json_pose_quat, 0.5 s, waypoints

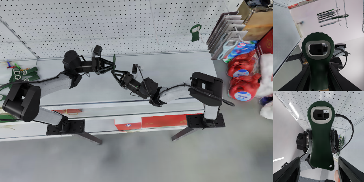R 203 91 235, 56 82 15, 24 1 -97, 61. L 249 103 241, 1 -100 0, -26 0 97, 30. Camera -187 -3 928, 39 -1 -92, -4 -100 -1
{"right": {"position": [0.203, 0.091, 0.235], "rotation": [0.699, -0.640, 0.131, -0.291], "gripper": 0.061}, "left": {"position": [0.249, 0.103, 0.241], "rotation": [0.702, 0.701, -0.089, 0.094], "gripper": 0.030}}

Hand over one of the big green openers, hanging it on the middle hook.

{"right": {"position": [0.207, 0.093, 0.231], "rotation": [0.694, -0.644, 0.131, -0.294], "gripper": 0.062}, "left": {"rotation": [0.702, 0.700, -0.089, 0.094], "gripper": 0.000}}
